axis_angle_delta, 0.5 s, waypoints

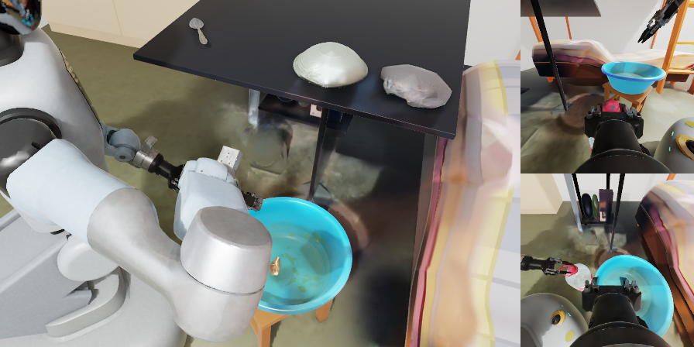R 390 -125 536, 47 33 -82, 61 -79 3, 63. L 347 102 364, 61 -67 -43, -74 -67 1, 48. Camera 95 -718 1339, 33 60 -72, 88 -48 1

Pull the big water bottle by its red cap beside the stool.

right position: -5.2 12.7 -5.8; rotation: -0.23 0.52 -0.82 12.0; gripper: 6.2
left position: -0.9 -0.9 -1.9; rotation: -0.20 -0.11 -0.97 1.1; gripper: 0.4
